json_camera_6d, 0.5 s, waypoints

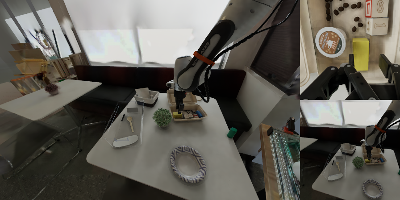R 199 71 677, 9 84 54, -2 54 -84, 45. Camera 518, -7 -83 -56
{"arm": {"position": [0.199, 0.071, 0.677], "rotation": [0.996, -0.062, -0.069, -0.025, 0.540, -0.841], "gripper": 0.045}}

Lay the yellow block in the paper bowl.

{"arm": {"position": [0.188, 0.069, 0.682], "rotation": [0.997, -0.069, -0.015, 0.027, 0.559, -0.829], "gripper": 0.045}}
